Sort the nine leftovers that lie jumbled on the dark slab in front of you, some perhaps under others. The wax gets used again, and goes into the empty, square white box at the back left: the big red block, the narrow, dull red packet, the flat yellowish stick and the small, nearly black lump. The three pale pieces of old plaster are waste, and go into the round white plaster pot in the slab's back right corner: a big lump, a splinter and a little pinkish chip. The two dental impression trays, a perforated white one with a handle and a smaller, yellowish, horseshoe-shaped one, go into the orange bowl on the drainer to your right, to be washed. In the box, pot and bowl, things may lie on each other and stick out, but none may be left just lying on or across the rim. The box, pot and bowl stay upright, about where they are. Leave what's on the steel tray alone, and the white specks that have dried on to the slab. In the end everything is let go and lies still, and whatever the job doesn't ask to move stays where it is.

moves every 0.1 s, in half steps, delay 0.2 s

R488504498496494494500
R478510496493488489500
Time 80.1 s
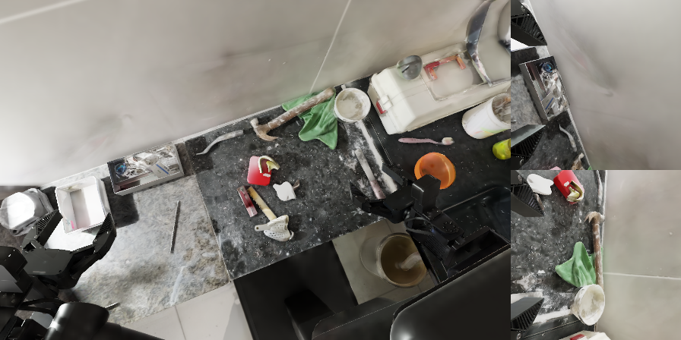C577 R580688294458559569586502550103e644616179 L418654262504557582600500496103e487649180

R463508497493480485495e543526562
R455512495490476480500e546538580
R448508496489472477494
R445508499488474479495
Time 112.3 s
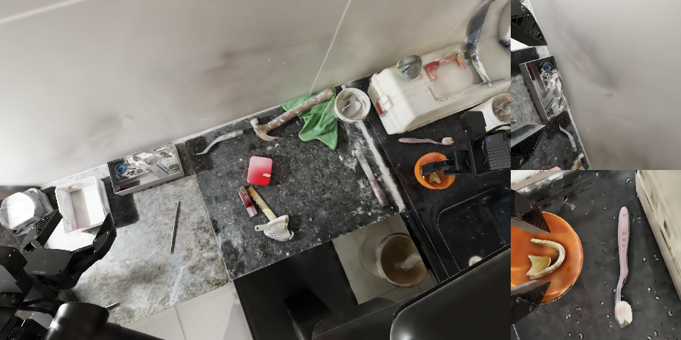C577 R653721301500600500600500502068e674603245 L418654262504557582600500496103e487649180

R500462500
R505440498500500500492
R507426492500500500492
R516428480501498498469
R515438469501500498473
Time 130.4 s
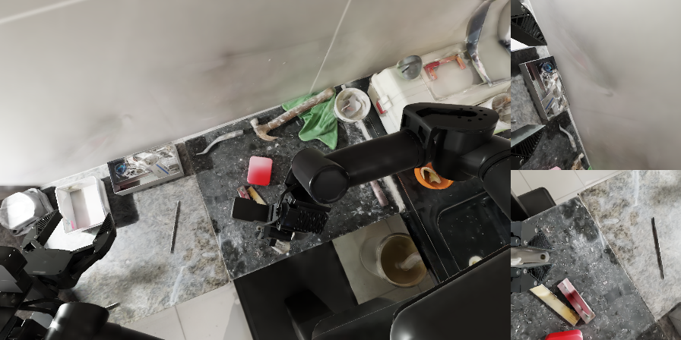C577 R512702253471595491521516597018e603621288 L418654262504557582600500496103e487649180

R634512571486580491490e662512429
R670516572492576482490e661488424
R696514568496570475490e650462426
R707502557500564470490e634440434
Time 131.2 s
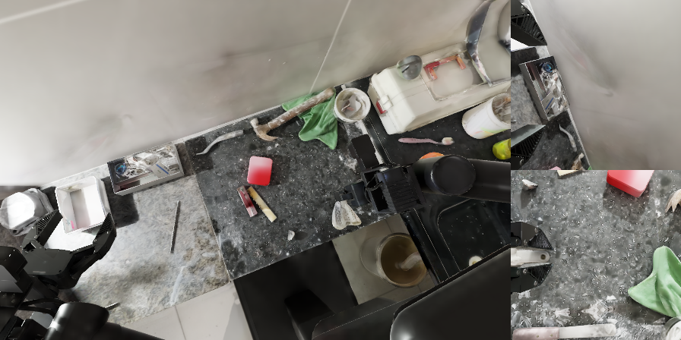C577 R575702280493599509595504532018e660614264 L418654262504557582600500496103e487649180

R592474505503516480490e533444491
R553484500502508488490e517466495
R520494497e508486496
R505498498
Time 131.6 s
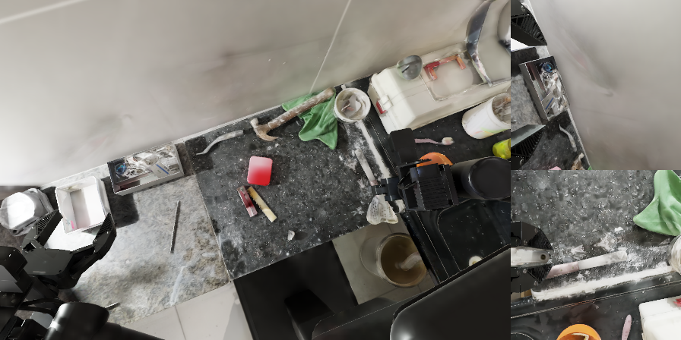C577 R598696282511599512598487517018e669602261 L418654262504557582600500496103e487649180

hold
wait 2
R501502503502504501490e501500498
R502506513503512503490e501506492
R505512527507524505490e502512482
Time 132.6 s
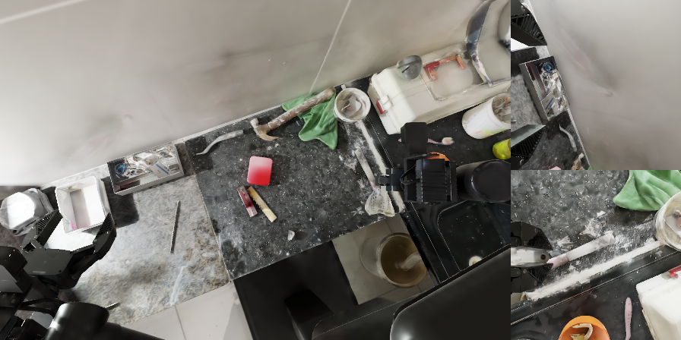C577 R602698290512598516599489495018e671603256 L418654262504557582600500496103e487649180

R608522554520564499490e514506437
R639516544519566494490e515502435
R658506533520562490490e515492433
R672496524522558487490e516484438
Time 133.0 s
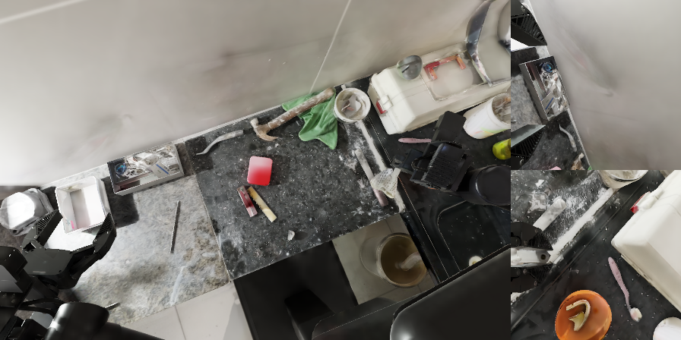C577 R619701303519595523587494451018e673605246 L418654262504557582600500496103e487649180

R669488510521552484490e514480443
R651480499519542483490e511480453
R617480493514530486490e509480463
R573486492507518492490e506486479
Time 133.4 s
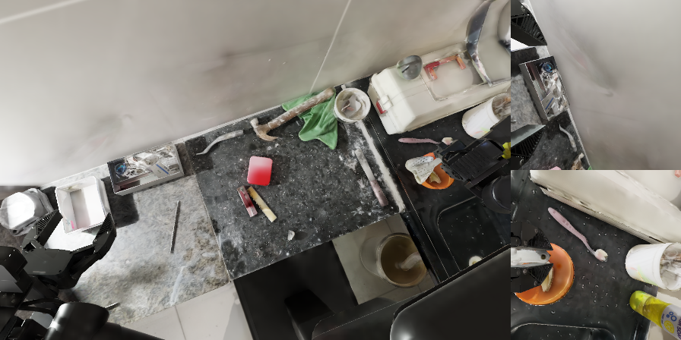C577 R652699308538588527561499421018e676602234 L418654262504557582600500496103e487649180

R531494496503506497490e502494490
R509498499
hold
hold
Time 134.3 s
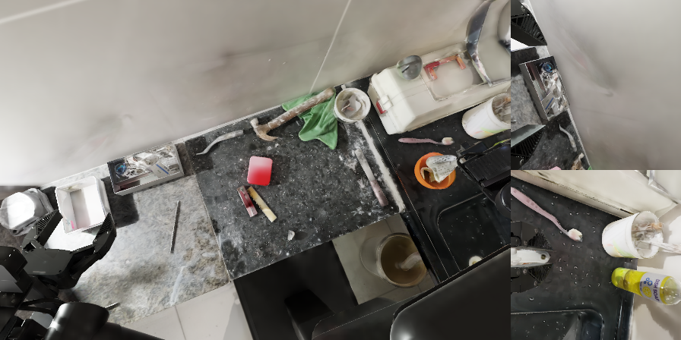C577 R665699308545585528552500415018e677601230 L418654262504557582600500496103e487649180

R497542501
R497538501
R497520503500500500514
R497508501500500500514
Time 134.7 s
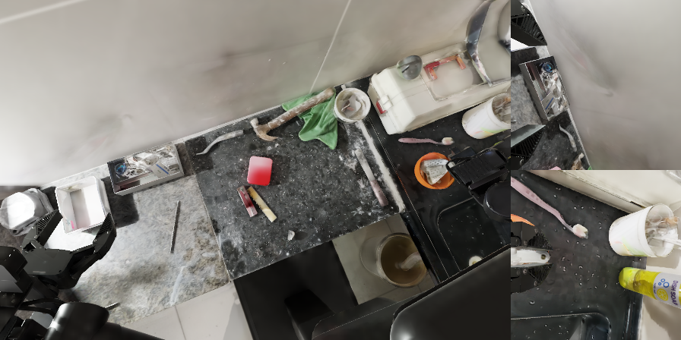C577 R665708307545585527552500415018e674607231 L418654262504557582600500496103e487649180

R500502500500500500512
R500502500500500500505
hold
hold
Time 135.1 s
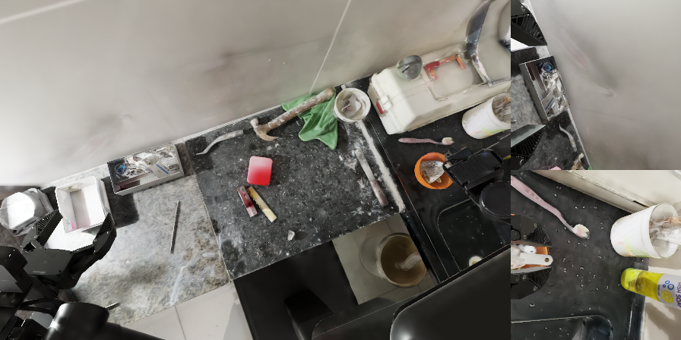C577 R665710308545585528552500415030e674608231 L418654262504557582600500496103e487649180

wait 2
R500474500
R500448500
R509424482500500500514
R517414459500500500514
R524420445499500497526
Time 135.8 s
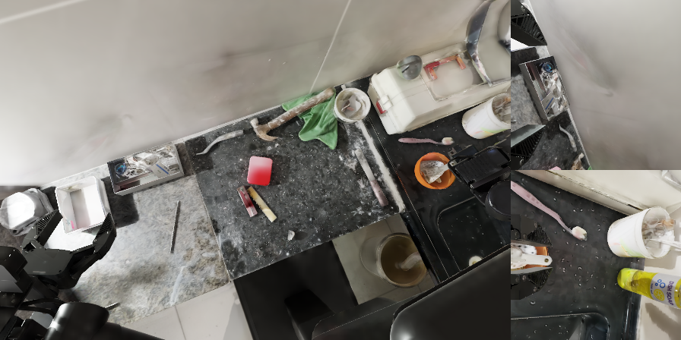C577 R665703307545585528552500415032e675604230 L418654262504557582600500496103e487649180

R529428438499502497520e513428435
R519460458498502499513
R508488484498500499505
hold
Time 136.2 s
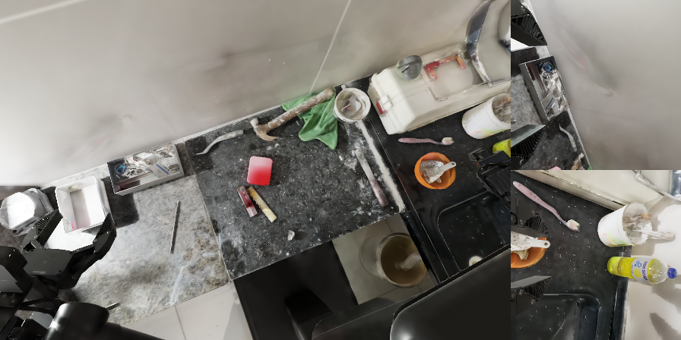C577 R668688298545585528552501414058e679591221 L418654262504557582600500496103e487649180

hold
hold
L499498504499502502500e495498496
L498492518500506506500e479494486
L498484535500510511500e460486471
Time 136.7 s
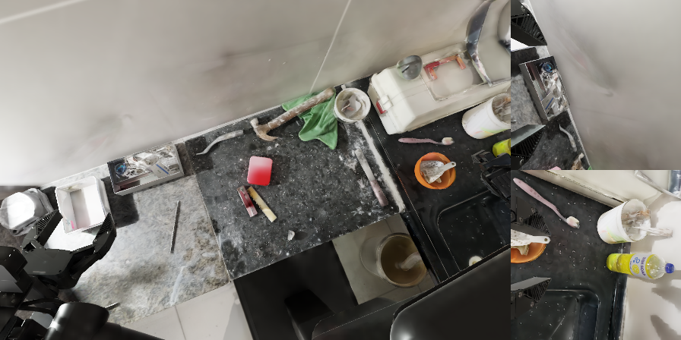C577 R669687297545585527552500414060e679589220 L418654263504557582600500496103e486648180

L505486546497516514500e440478459
L515494554493520514500e427466450
L530508558489522513500e415454446
L547528553485524512500e411444447
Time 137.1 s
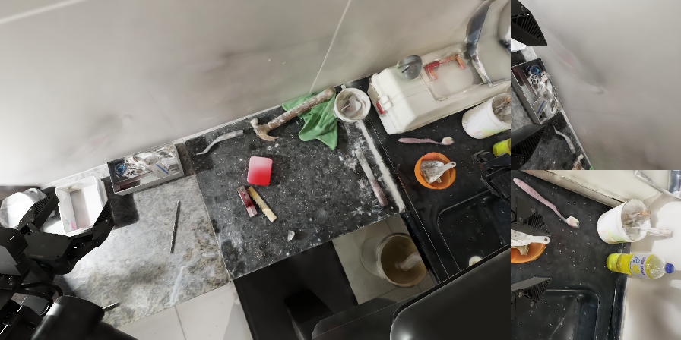C577 R669687297545585527552500414060e679589220 L418651271506556582599507488103e478645174

L560554539480526508500e411434451
L566576517473524503500e413426458
L566594494468518501500e416420468
L563600474465516502500e426420475
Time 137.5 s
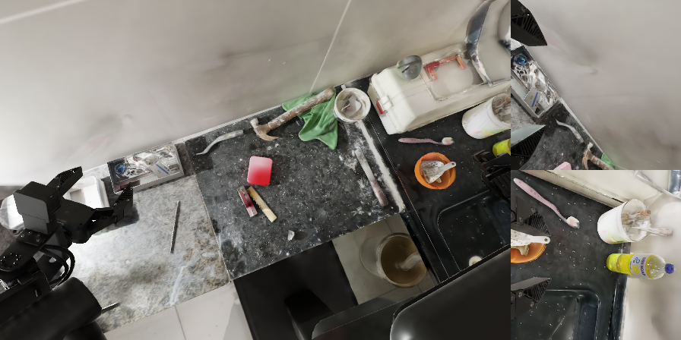C577 R669687297545585527552500414060e679589220 L428657282516564575595511471103e461634165

L554600456465514502500e438426484
L540588448470508502500e450436491
L526570450476506502500e463450495
L515544463484504503500e477468498
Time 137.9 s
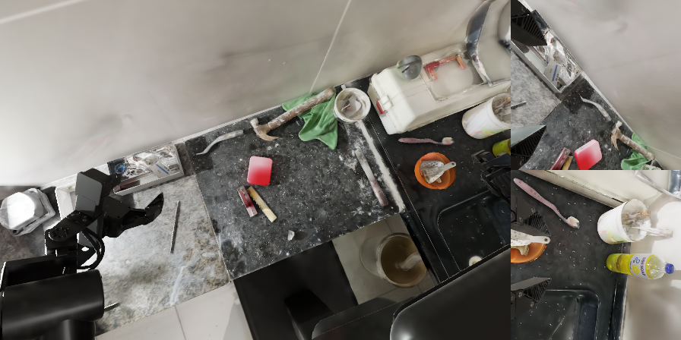C577 R669687297545585527552500414060e679589220 L440675278522578558592504461103e447620161

L504520482491502501500e491486501
L502506494
hold
hold
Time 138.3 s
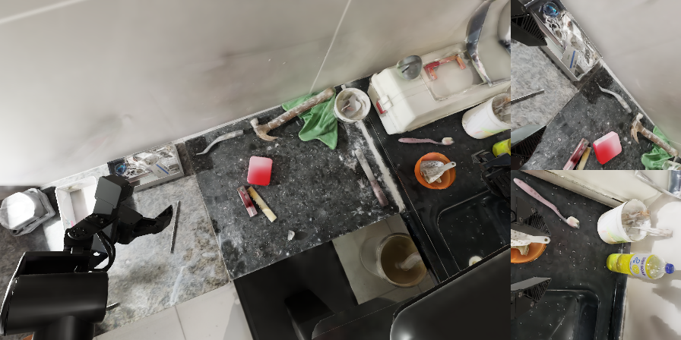C577 R669687297545585527552500414060e679589220 L443683272522584550591500459103e443614160

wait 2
L502502501e503502499
L508508507501496496500e503508503
L521516518503492491500e505516508
L532526529504488484500e509524516
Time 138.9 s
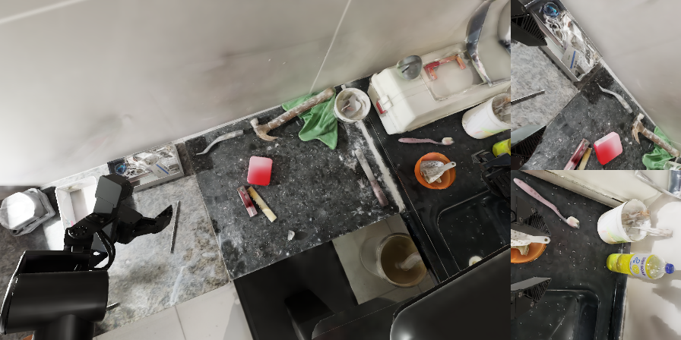C577 R669687297545585527552500414060e679589220 L443683272522584550591500459103e443614161

L543530539504486482500e510530525
L553532549505484481500e514536533
L569534557502482475500e515540541
L581538563501480475500e515542552
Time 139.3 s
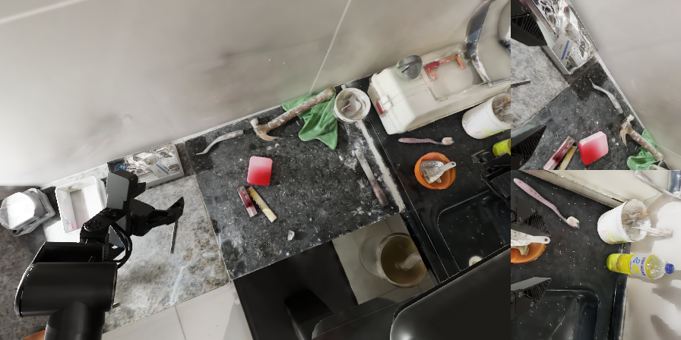C577 R669687297545585527552500414060e679589220 L450689278526580554594491468103e444619165

L593536567498482476500e516542561
L605534568494486475500e517540570
L616530567490488475500e518536581
L624526564487490478500e519530588
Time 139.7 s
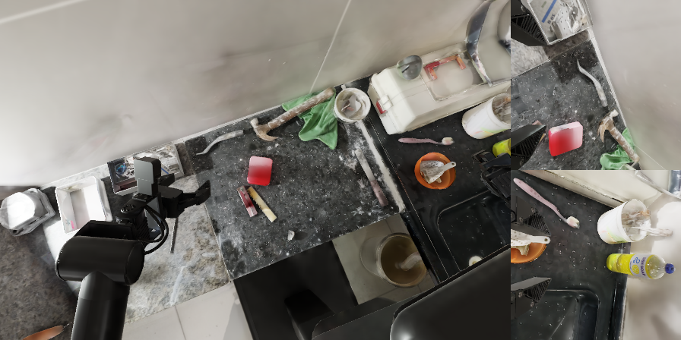C577 R669687297545585527552500414060e679589220 L468697289532576556595473482103e447626175

L628522557485494484500e519524594
L628518546481500489500e519516600
L623512536477504494500e520506605
L612508525476506502500e519496607
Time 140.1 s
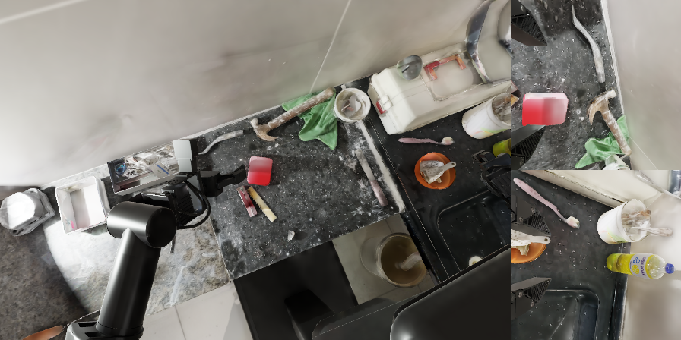C577 R669687297545585527552500414060e679589220 L493705299539578549591459493103e451632192

L599506514476510508500e520488603
L579506505476512513500e521480601
L556504499476512519500e521472597
L532502493479514524500e519466590
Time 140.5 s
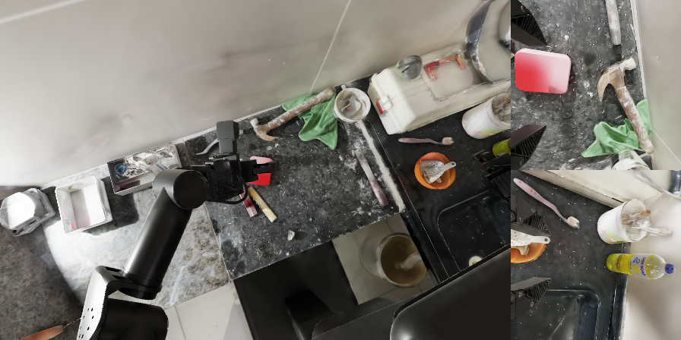C577 R669687297545585527552500414060e679589220 L514708301539587531591459498103e455631212

L515496495482514527500e519462583
L496494494483512530500e520460575
L484492496485510531500e519460566
L473490499487510529500e518460557
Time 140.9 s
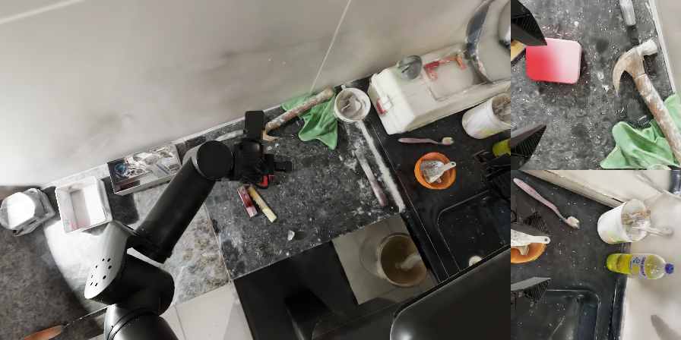C577 R669687297545585527552500414060e679589220 L519710297525596512597475496103e459625228

L471486502491508526500e515464548
L471486504493506521500e512470536
L479488505496504516500e509478527
L485492505498504510500e507486515
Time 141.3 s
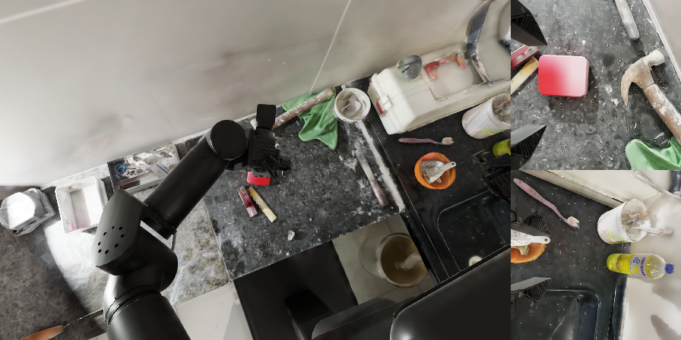C577 R669687297545585527552500414060e679589220 L514708295506600501600494493103e461618238

L499496504e505494508
hold
hold
hold
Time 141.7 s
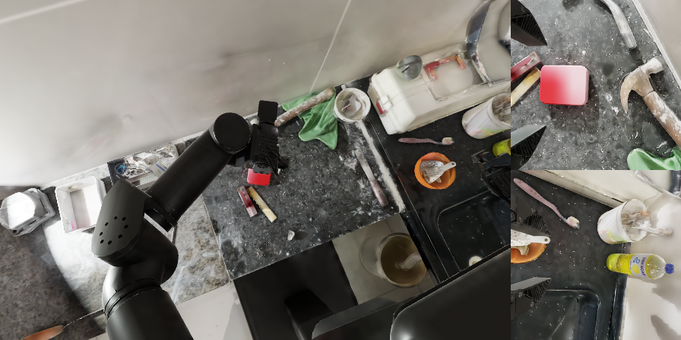C577 R669687297545585527552500414060e679589220 L511707296500600500600500491103e462615241

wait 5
L499512502500500500485
L498522506500500500485
L501528504500500500488
L501528503500500500495
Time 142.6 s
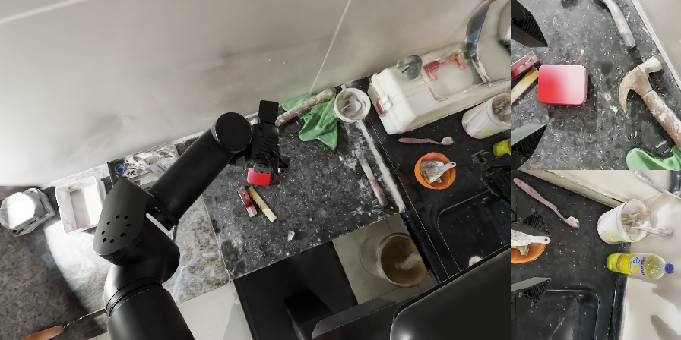C577 R669687297545585527552500414060e679589220 L511708297500600500600500491097e463616242

L502528501
L501528503
L501530503
L502530501
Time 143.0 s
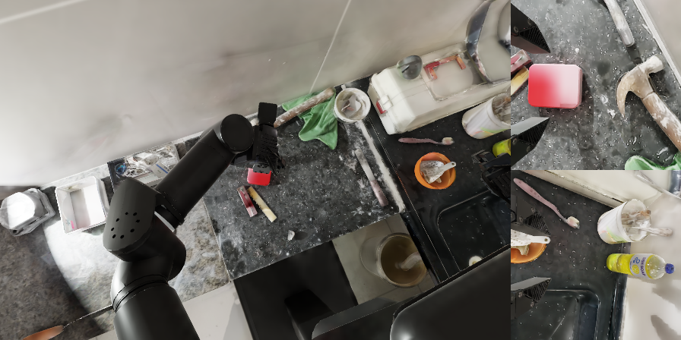C577 R669687297545585527552500414060e679589220 L511714298500600501600500491088e466617243

L502530501
L503530499
L503530499
L503526497
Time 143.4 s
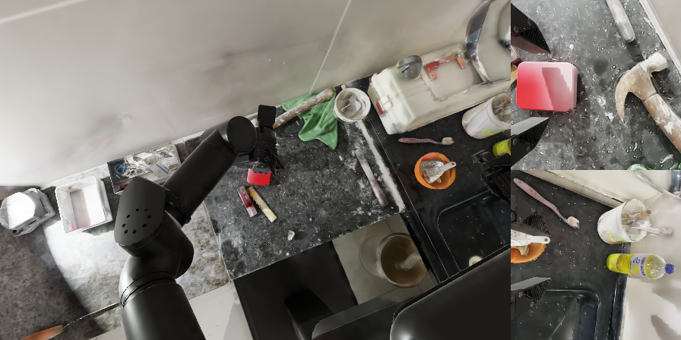C577 R669687297545585527552500414060e679589220 L511719299500600501600500491088e469618244

L503516497
L501512496
L501508498498500499460
L501504498498500499460
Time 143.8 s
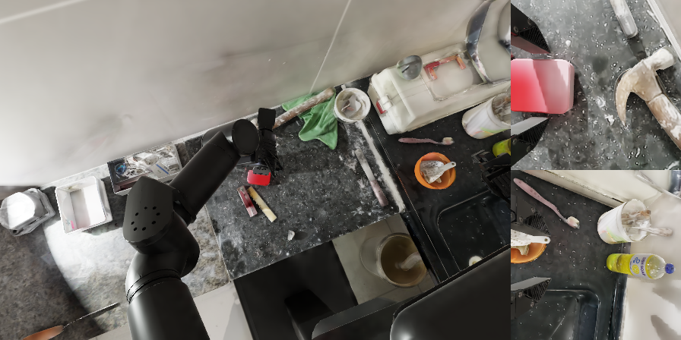C577 R669687297545585527552500414060e679589220 L511723299500600501600500491088e471618244

L503500499500502500460
L501496498500502500460
L499496497500500500460
L500498500500500500460
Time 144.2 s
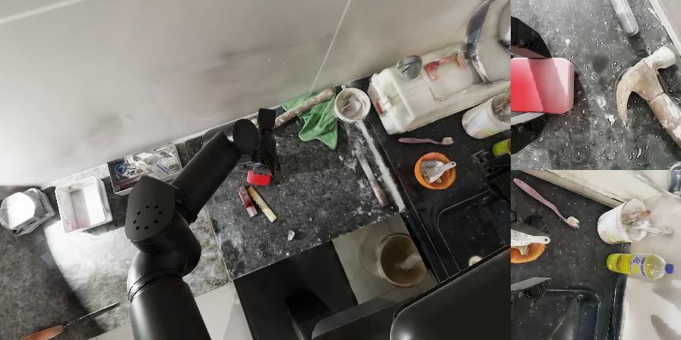C577 R669687297545585527552500414060e679589220 L511724299500600500599500490072e471618245

L497488501
L499476502
L501468504
L497468503
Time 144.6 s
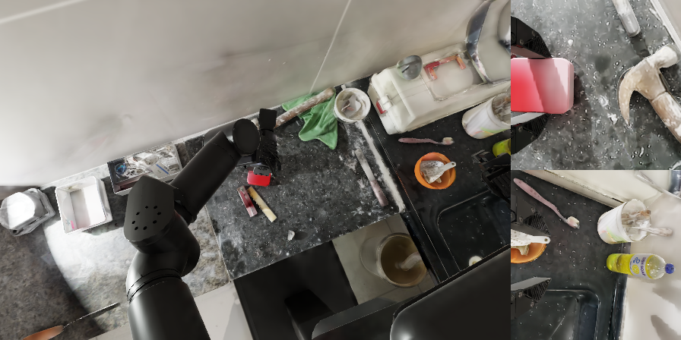C577 R669687297545585527552500414060e679589220 L511722298499600499599501490072e471618245

L497468503
L497468503
L498468506
L496468505
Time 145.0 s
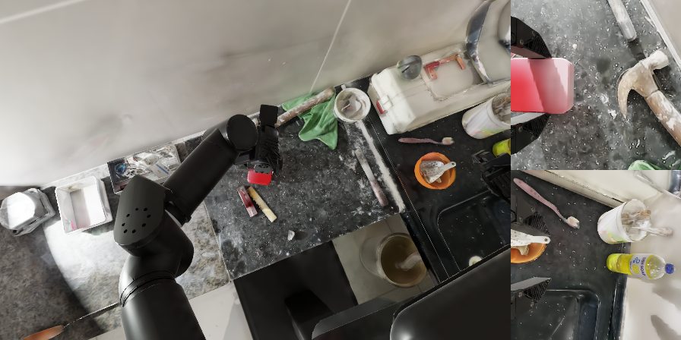C577 R669687297545585527552500414060e679589220 L512716298499600499599501490072e468617244

L497468503
L497472503
L499484504
L499494504
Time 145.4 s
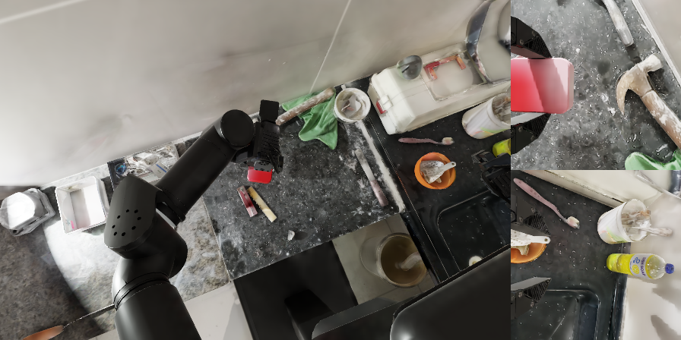C577 R669687297545585527552500414060e679589220 L511710298499600499599501490072e466615244

hold
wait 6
L492500499499490496490e489504490
L470498494497464486490e464512464
L429498485489432477490e434520429
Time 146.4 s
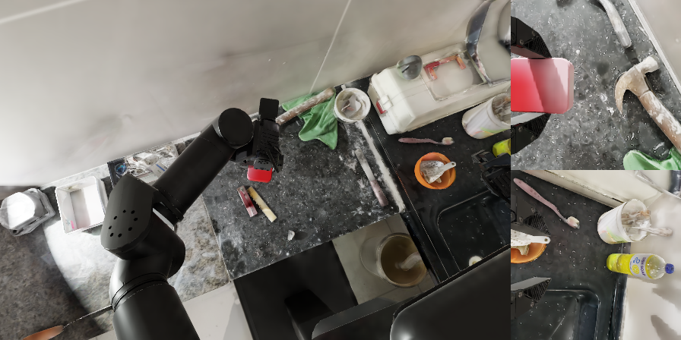C577 R669687297545585527552500414060e679589220 L511709299500600500600500491072e464615242

L377496475484410473490e415520399
L330488464483396477490e409510376
L304480449481396482490e412496366
L304474436481408489490e426482376
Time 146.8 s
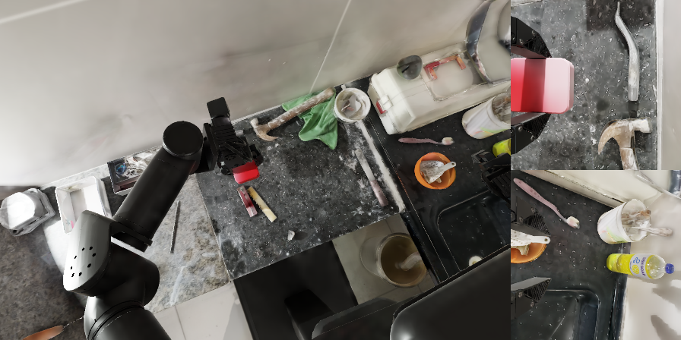C577 R669687297545585527552500414060e679589220 L495705297519598498589484542072e452617229

L338474437484428492490e447476400
L397482455491458497490e468482435
L459494477496484501490e489492473
L496500492
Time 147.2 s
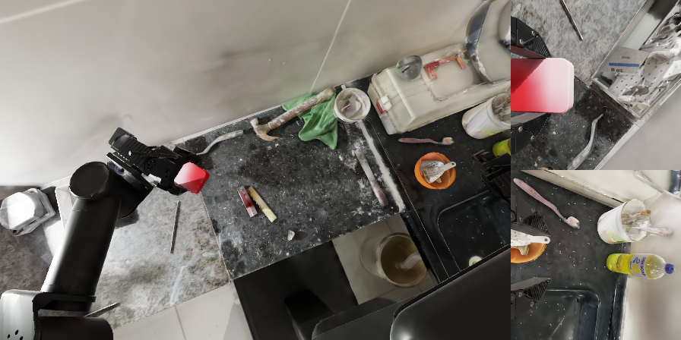C577 R669687297545585527552500414060e679589220 L460699287528596501548485586072e439615207

L503502497
L501502498
hold
hold
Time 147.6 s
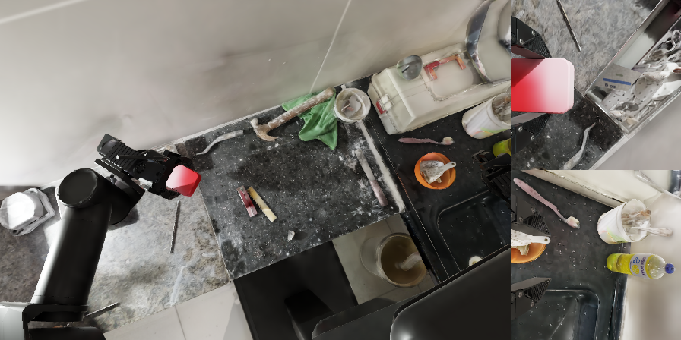C577 R669687297545585527552500414060e679589220 L458699285528596501545486588072e437614204

hold
L471508502501488503490e498500493
L390520509503458510490e495500479
L283530501508424520490e491496461
L202528467510402531490e485490446
L177516418508400537490e486488444
L218500392506418536490e490488452
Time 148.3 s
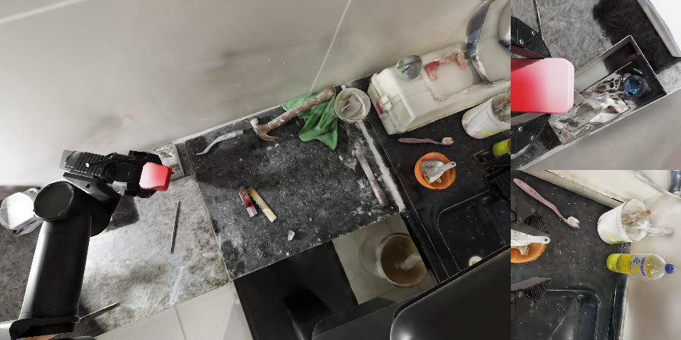C577 R669687297545585527552500414060e679589220 L427703287515598514509484598072e436613199

L316492408503448527490e493490468
L429496455500480511490e497496486
L489502490
hold
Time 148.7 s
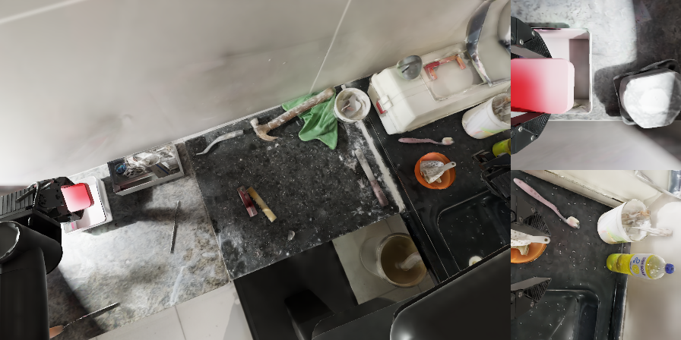C577 R669687297545585527552500414060e679589220 L379702271485597519465477591072e434611191

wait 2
L499512502
L499524502
L501530503
L503526503
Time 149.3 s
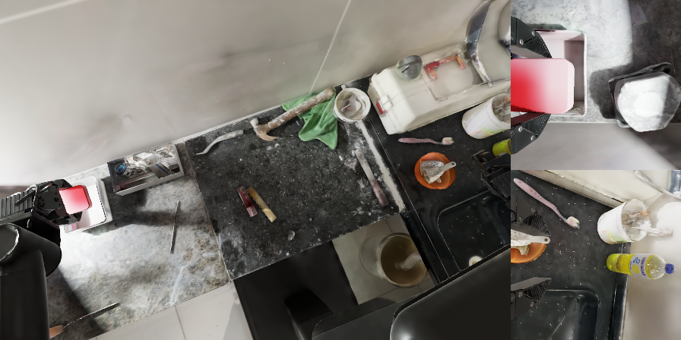C577 R669687297545585527552500414060e679589220 L378704270484597519465477591072e434612191

L501524503
L499526502
L502530501
L501528503
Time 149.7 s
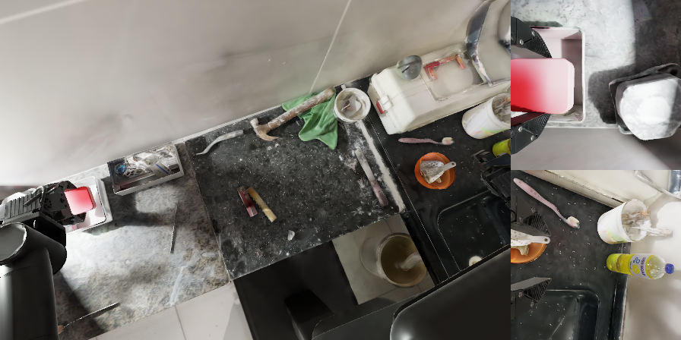C577 R669687297545585527552500414060e679589220 L378709270484597519465477591072e436614194

L501528503
L501526503
L501528503
L501518503
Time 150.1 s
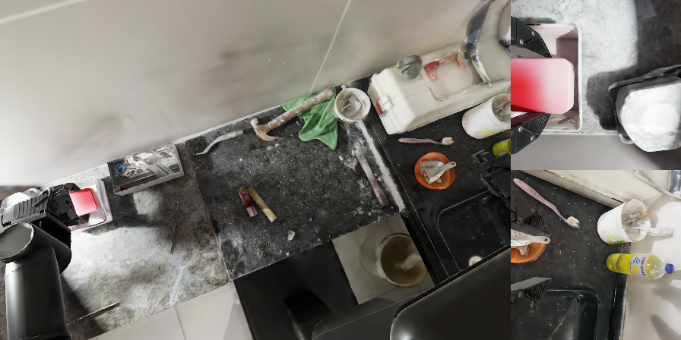C577 R669687297545585527552500414060e679589220 L377715269484597519465477591072e437616197

L503504503500500500514
L501498504500500500508
L501500503500500500506
hold
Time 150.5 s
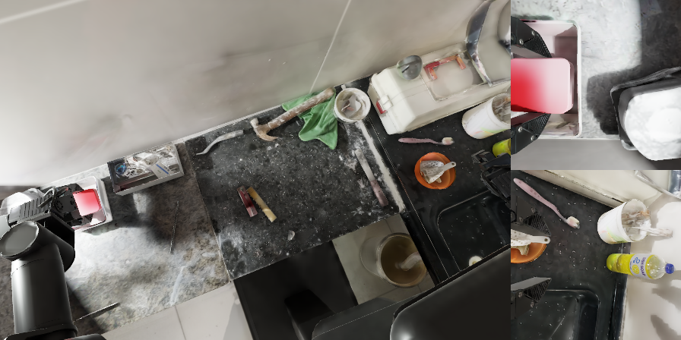C577 R669687297545585527552500414060e679589220 L378718270484597519465477591075e438617200

hold
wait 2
L500490500
L500476500
L495468496
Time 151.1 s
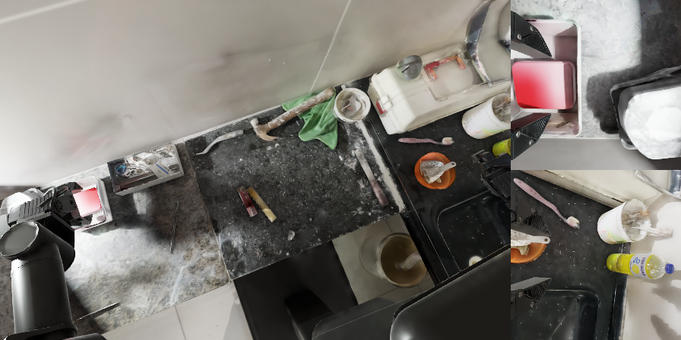C577 R669687297545585527552500414060e679589220 L378718270484597519465477591079e438617199

L494468494
L496470494
L496470494
L494468494
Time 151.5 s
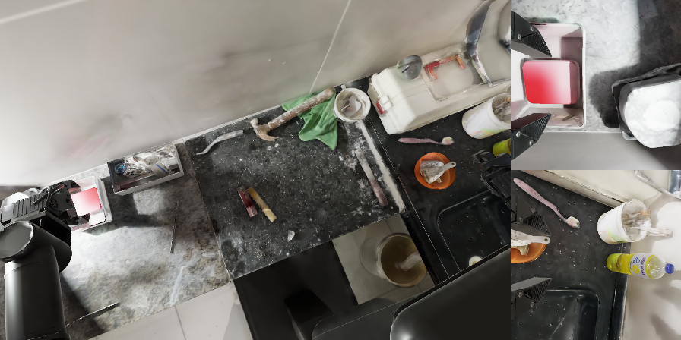C577 R669687297545585527552500414060e679589220 L379712270485597519465477591079e437615196

L494468494
L495478496
L498482489500500500460
L502480482500500500460
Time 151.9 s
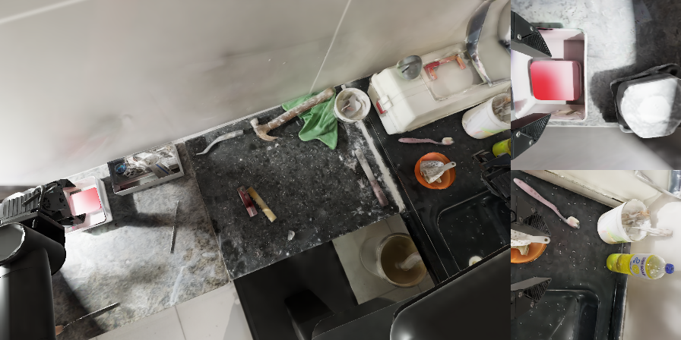C577 R669687297545585527552500414060e679589220 L378707270484597519465477591079e435613192

L500476477499500502461
L502476475497500501480
L499482478498500499491
L496490488
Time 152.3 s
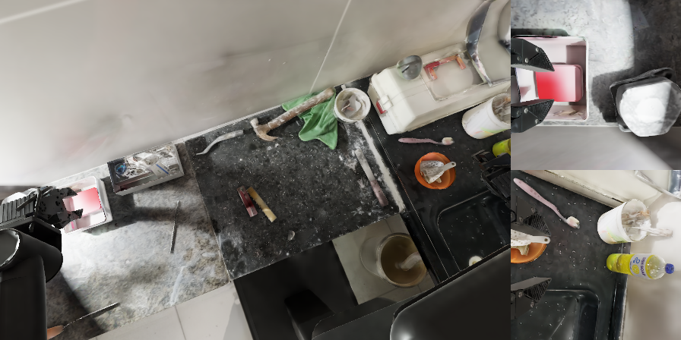C577 R669687297545585527552500414060e679589220 L380703267485597519465477591037e434610188

L496496494
L498496499
L496496499
L496496499
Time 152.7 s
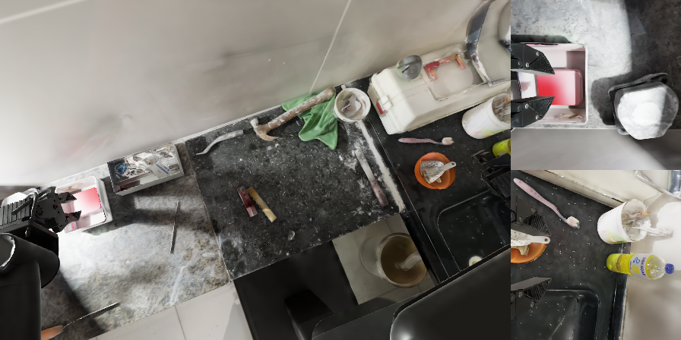C577 R669687297545585527552500414060e679589220 L380702265485597518465478591032e433609185

L494496498
L496498499
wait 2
L508500503499502502500e499498497
L529500515495508502500e497496501
L561504526491518501500e497494508
